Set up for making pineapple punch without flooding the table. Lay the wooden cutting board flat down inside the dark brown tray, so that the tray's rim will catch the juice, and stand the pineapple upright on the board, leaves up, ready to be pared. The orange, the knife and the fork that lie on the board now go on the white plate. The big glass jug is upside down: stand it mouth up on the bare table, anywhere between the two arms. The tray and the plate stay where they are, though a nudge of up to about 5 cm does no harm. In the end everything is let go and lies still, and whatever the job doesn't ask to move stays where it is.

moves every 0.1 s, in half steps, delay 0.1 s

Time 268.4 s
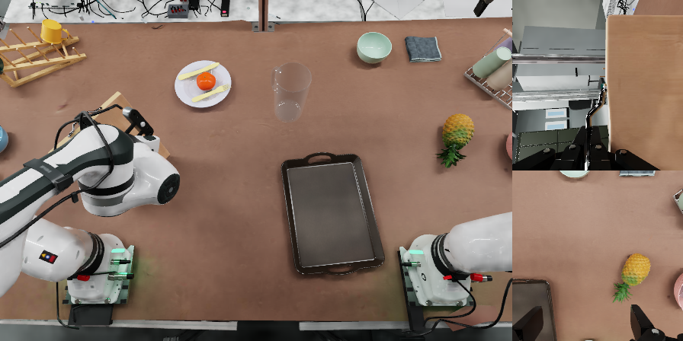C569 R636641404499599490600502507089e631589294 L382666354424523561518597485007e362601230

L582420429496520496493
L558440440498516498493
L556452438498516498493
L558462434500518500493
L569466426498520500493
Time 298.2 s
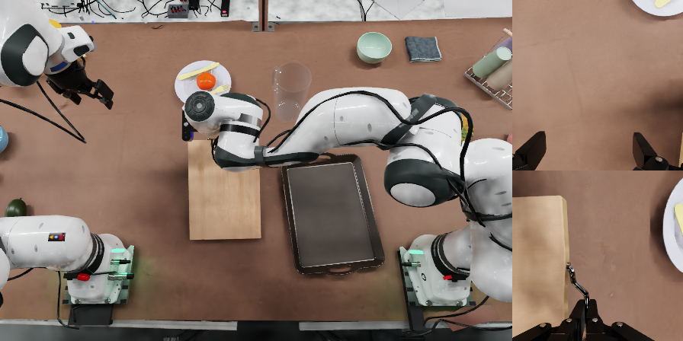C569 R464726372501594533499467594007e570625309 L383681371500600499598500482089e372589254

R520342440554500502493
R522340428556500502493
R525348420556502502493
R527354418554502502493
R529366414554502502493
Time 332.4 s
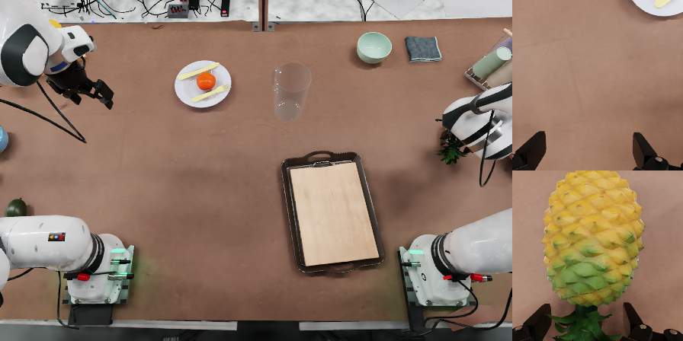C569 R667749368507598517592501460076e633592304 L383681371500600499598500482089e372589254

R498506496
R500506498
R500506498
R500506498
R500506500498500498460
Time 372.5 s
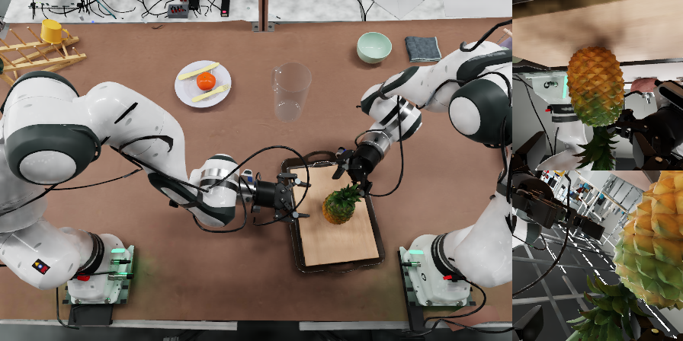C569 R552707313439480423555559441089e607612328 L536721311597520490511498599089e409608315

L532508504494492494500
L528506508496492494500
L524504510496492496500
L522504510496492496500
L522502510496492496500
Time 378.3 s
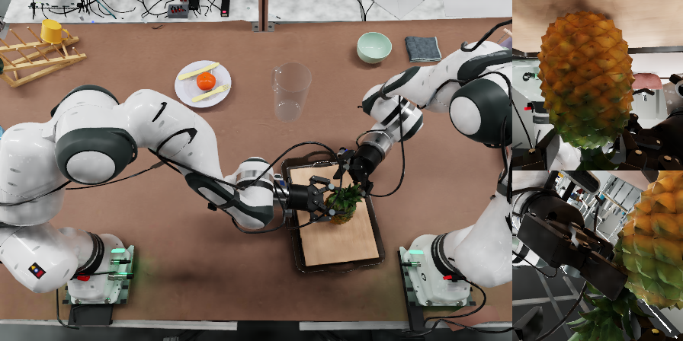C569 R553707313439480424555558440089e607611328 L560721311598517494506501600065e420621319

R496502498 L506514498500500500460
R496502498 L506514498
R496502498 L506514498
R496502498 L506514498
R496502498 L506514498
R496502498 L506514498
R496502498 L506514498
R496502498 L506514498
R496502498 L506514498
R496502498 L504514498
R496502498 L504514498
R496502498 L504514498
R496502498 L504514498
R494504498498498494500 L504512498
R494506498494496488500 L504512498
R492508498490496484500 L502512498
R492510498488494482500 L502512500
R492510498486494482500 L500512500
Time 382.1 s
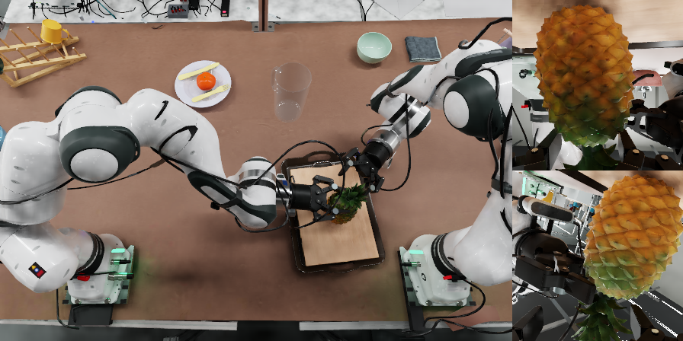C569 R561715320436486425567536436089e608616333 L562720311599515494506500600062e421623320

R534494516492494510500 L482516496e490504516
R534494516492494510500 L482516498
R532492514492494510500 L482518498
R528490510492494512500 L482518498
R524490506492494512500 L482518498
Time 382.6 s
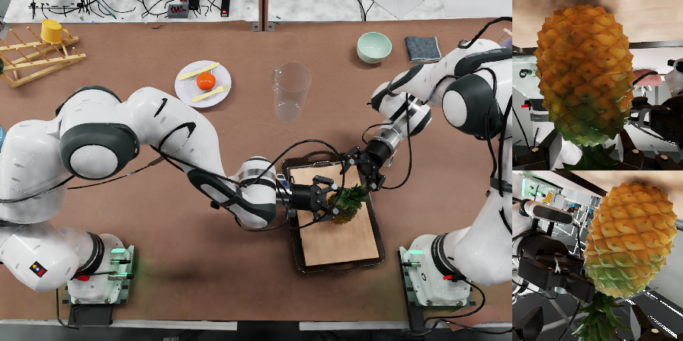C569 R562716321436486424568537436089e608617334 L562720311599515494506500600061e420623321

R524490504492494510500 L482518498
R524490504492494510500 L482518498
R518492506492496508500 L482518498
R512494506494498506500 L482518498
R506496502 L482518498
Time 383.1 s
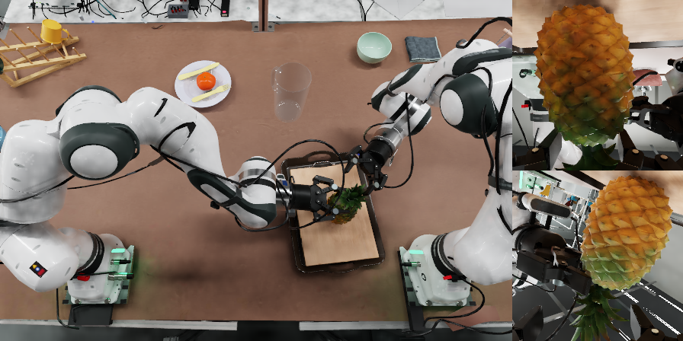C569 R565715322438482423568537437089e609619336 L562720311599515494506500600061e420623321

L482518498
R498496498 L482518498
R496496498 L482518498
R496496498 L482518498
R496496496 L482518498
R498496496 L482518498
R498496496 L482518498
R498496498 L482518498
R498496498 L482518498
R500496498 L482518498
R500496498 L482518498
L482518498
L482518498
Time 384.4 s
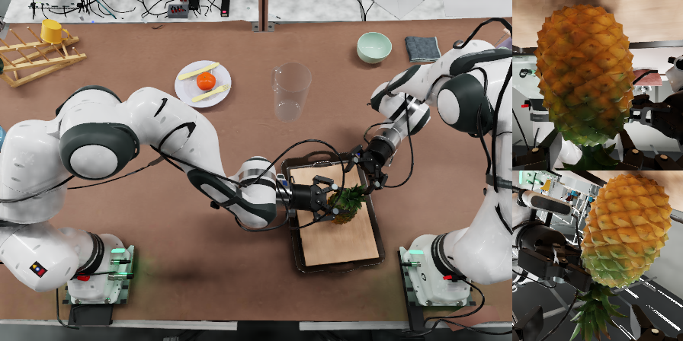C569 R565715322439480423567538436089e609620337 L562720311599515494506500600061e420623321

L482518498
L482518498
R500502496 L482518498
R500502496 L482518498
L482518498
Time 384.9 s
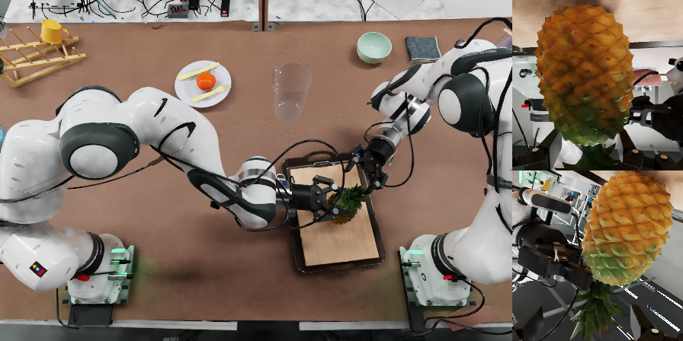C569 R566715322439480423567538437089e609620337 L562720311599515494506500600061e420623321

L482518498
L482518498
L482518498
L482518498
L482518498
L482518498
L482518498
L480518498
L476516498
L472516498
L468516498
L468516498
L470516498
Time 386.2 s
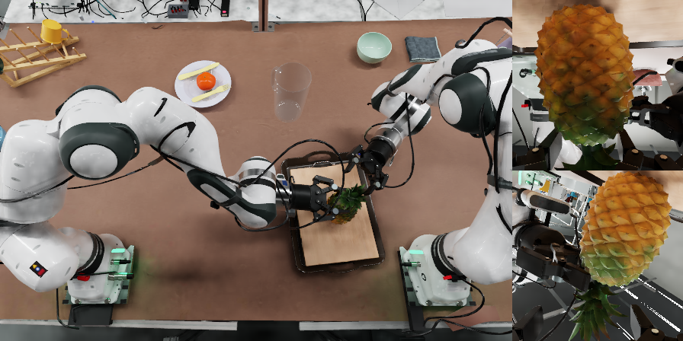C569 R566715322439481423568537437089e609619336 L562720311599515494506500600061e420623321

L470516498
L470516498
L472516498500502506529
L472516496500502506529
L472516496500502506529
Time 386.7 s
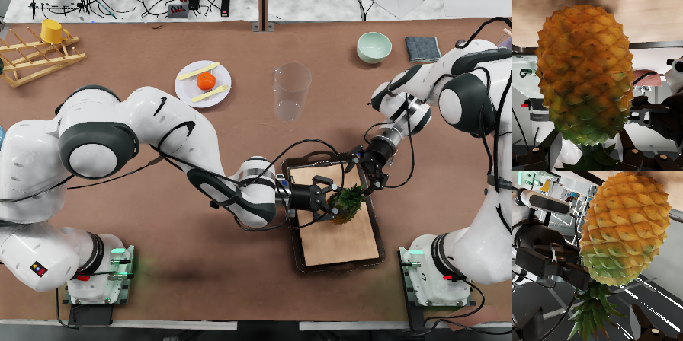C569 R566715322439481423568537437089e609619336 L562720311599515494506501600064e420623322

L474512498500502504521
L484496500500502500508
L494484500
L500478498
L502478494
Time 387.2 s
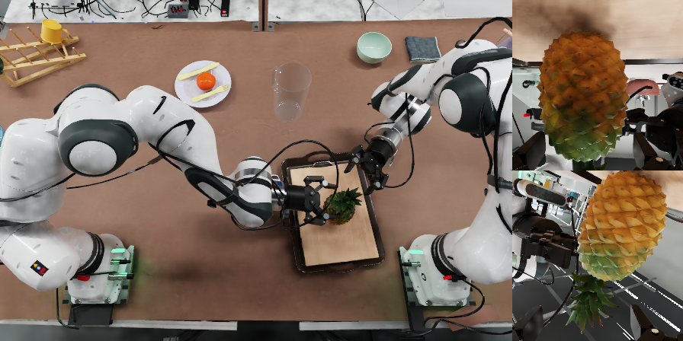C569 R566715322439481423568537437089e609619336 L558724311598519494506501600089e419623323

L500480494
L500484498
L498488500
L496492500
L496498500
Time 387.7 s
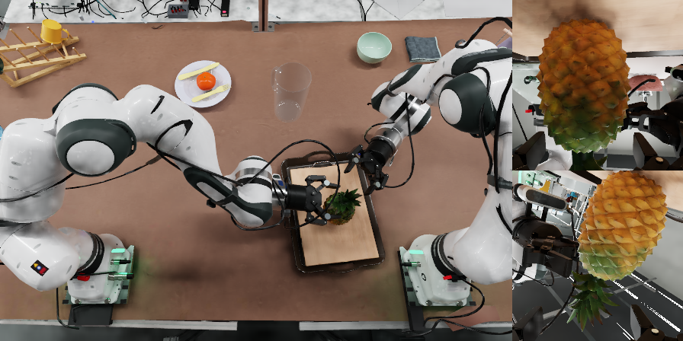C569 R566715322439481423568537437089e609619336 L559722311598518493507500600089e419623322

hold
hold
hold
hold
hold
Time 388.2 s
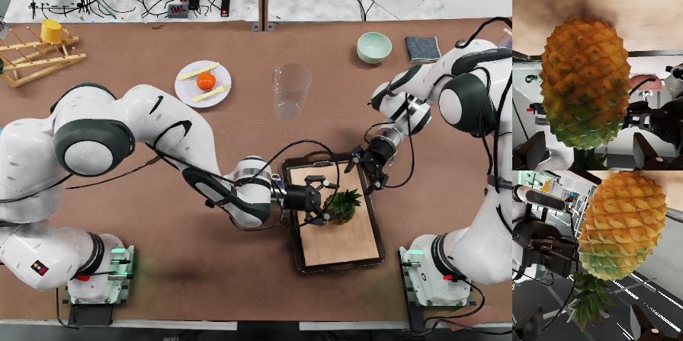C569 R566715322439481423568537437089e609619336 L558721311598518493507501600089e418622322

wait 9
R508496510 L490500496
R516492522 L480500494
R524488532 L468500494
R530482540 L460500494
R534472544 L452498496
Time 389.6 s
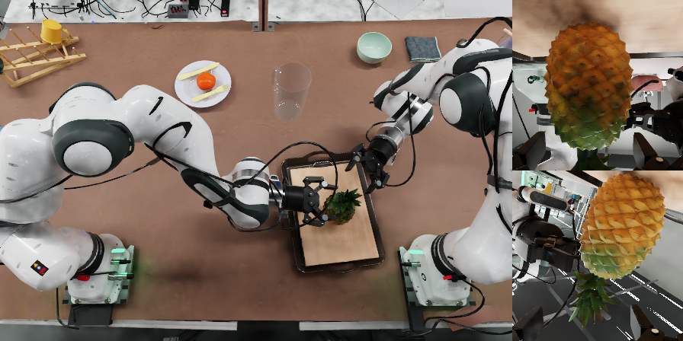C569 R567715324437482424567537436089e610619336 L556722310598518492507501600089e418621322

R538464546 L446496500
R542448542500494504500 L428490504
R544434540500494504500 L412486507
R544424536500492502500 L402472509
R542418534502492500500 L396458507e424434489
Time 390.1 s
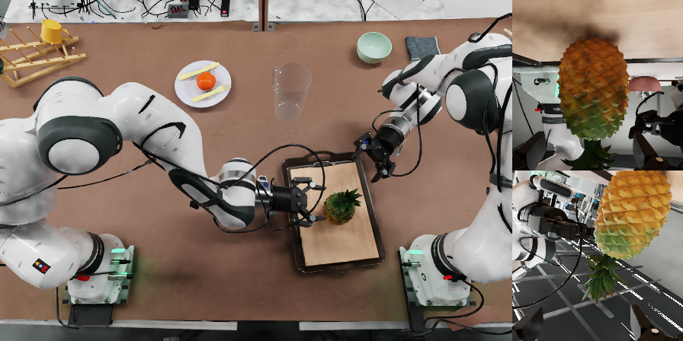C569 R571709331436480425566537434089e613618336 L546722310598518493507501600089e413616321

R536436524502492500500 L418460505e436444488
R534438520502494500500 L422440505
R534438518500494500500 L424424507
R532450514500494502500 L436424504
R530462512500492500500 L444434502
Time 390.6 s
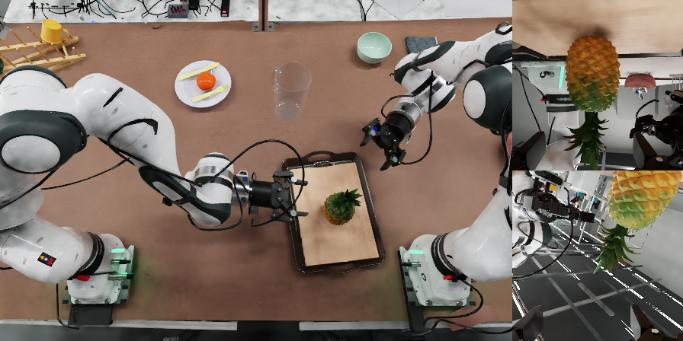C569 R574697336436481425566537435089e616612332 L533715312598518493507502600089e403606318

R526472508500492500500 L456450500
R524480506500492500500 L468462498
R522482504500492500500 L476470498
R522486504500492500500 L484478498
R522488504500492500500 L486480500
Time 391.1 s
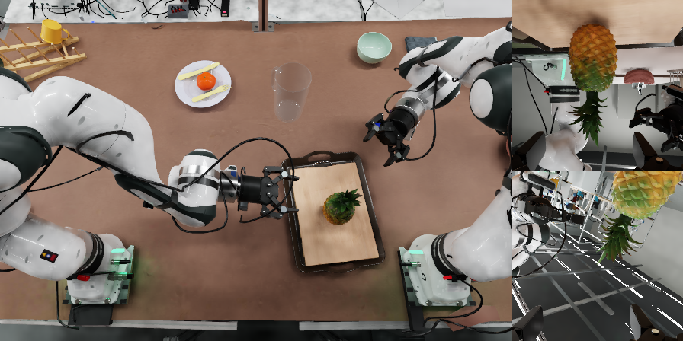C569 R575694337436481425566537435089e617610331 L526708313598518493507501600089e396598309

R522488504500494500500 L488478500
R522488502500494500500 L488476502
R522490502500494500500 L488476502
R518490504 L492480500
R512494504 L494484498
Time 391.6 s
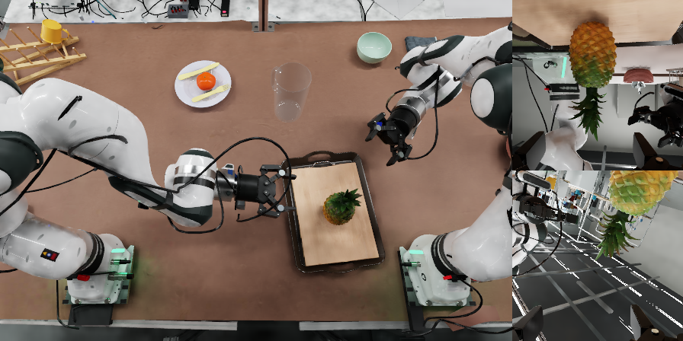C569 R577693337438481424567537435089e618610331 L524706313598518493507502600089e395596307

R504496502 L496488496
L498488498
R496502496 L498490498
R496502496 L500490500
L500494500
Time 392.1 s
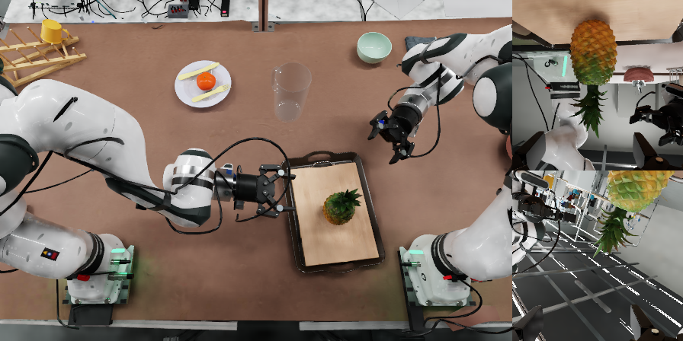C569 R578692338439481423568537437089e619610331 L523704313598518493507501600089e394596306

hold
hold
hold
hold
hold
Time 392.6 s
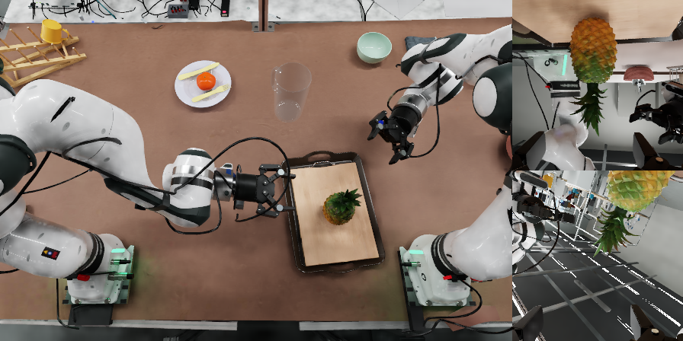C569 R578692337439481423568537437089e619610331 L523704313598518493507501600089e393595305

hold
hold
hold
hold
hold
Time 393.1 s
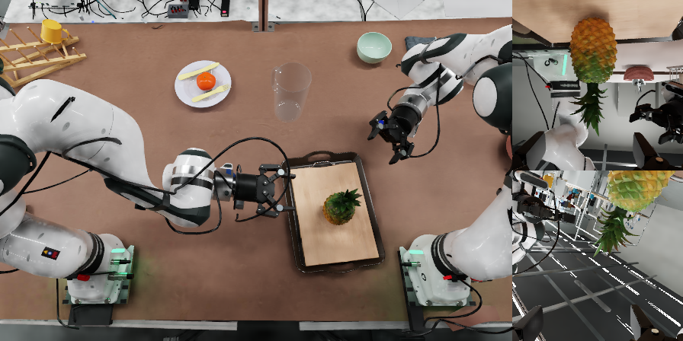C569 R578692338439481423568537437089e619610331 L523704313598518493507501600089e393595305

hold
hold
hold
hold
hold
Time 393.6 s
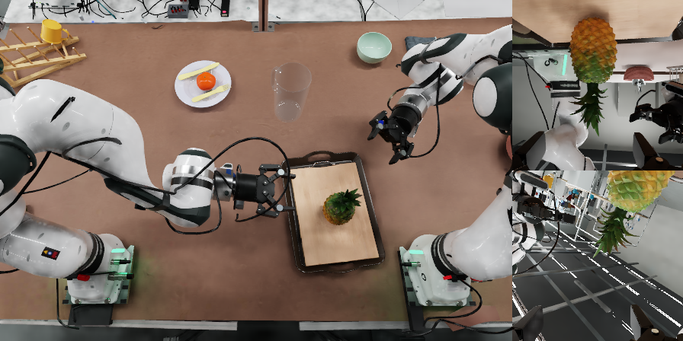C569 R578692338439481423568537437089e619610331 L523704313598518493507501600089e393595305

done
